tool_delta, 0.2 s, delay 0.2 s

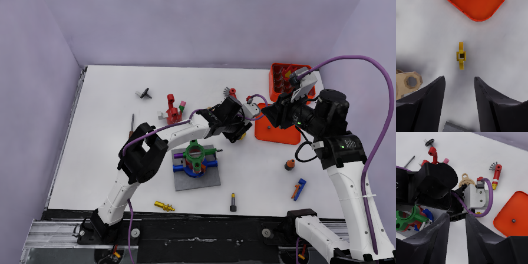R 206 626 452, -54 31 78, 84 15 52, 18. L 154 893 528, 60 71 37, 52 1 -86, 35. Camera 965, 0 86 51, 100 0 0

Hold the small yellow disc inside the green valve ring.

R500500500500500500499 L491501524500500500485
